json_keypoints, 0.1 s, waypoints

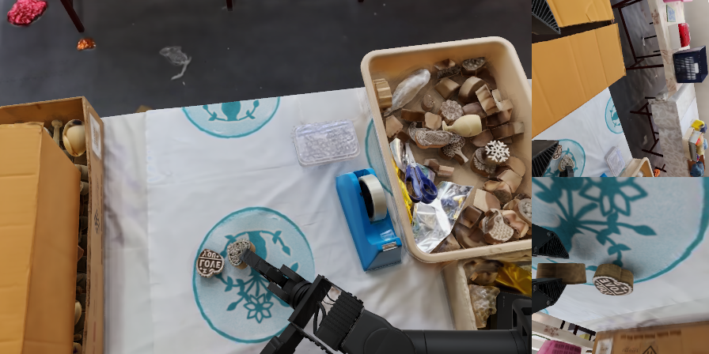R 371 35 45, 57 58 -58, 31 51 81, 23. L 269 430 451, 75 -33 -57, -40 -92 0, 108. Camera 207 10 949, 35 -3 -94, -7 -100 0
{"right": {"points": [301.7, -34.0, 114.5, 363.9, 24.4, 27.4, 377.1, 46.0, 61.9]}, "left": {"points": [178.8, 469.8, 519.7, 243.1, 371.8, 450.8, 294.7, 489.0, 451.1]}}

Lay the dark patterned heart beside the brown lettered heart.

{"right": {"points": [300.7, -35.2, 114.6, 364.0, 26.1, 31.6, 373.9, 42.1, 57.0]}}
